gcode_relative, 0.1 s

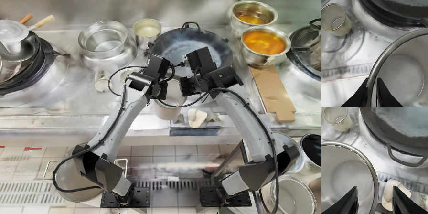R 353 -51 311, 59 22 -77, 30 -95 -4, 43. L 358 77 281, 60 -1 -80, -13 -99 -8, 10. Camera -111 40 859, 56 2 -83, -1 -100 -3

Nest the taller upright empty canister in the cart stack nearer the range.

T1 G91 G1 X2.8 Y1.7 Z-4.7 A0.0 B0.0 C0.0 S44.2
T2 G91 G1 X0.0 Y0.0 Z0.0 A0.0 B0.0 C0.0 S0.0
